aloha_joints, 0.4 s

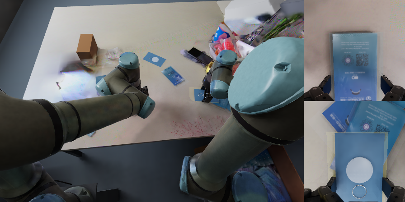R joints 67 -74 127 -145 -90 -101, 472 -358 4, 2 -1 -100, -98 19 -2, 79. L joints 46 -69 115 -137 -90 -46, 472 37 19, 1 0 -100, -5 100 0, 87. Camera 54 1 760, 47 -7 -88, -10 -99 2
[0.804, -1.197, 2.002, -2.388, -1.569, -0.801, 0.99, 1.176, -1.299, 2.220, -2.524, -1.570, -1.770, 0.91]

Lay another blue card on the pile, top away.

[0.799, -1.387, 1.946, -2.222, -1.554, -0.795, 0.99, 1.179, -1.357, 2.199, -2.445, -1.570, -1.765, 0.89]
